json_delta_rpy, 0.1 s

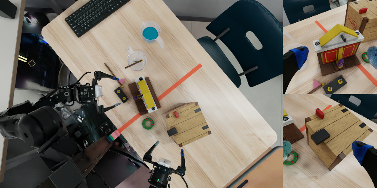R 244 -171 211, 81 44 -39, 54 -82 18, 92. L 218 130 221, 80 -53 -29, -56 -83 -3, 92. Camera 251 21 1074, 4 5 -100, 78 -62 0

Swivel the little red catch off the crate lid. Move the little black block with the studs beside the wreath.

{"right": {"position": {"x": 2.3, "y": 1.9, "z": -1.7}, "rotation": {"roll": -0.1, "pitch": 1.5, "yaw": -1.0}, "grip": 0.57}, "left": {"position": {"x": -2.1, "y": 0.3, "z": -7.8}, "rotation": {"roll": 0.4, "pitch": 0.9, "yaw": 1.3}}}
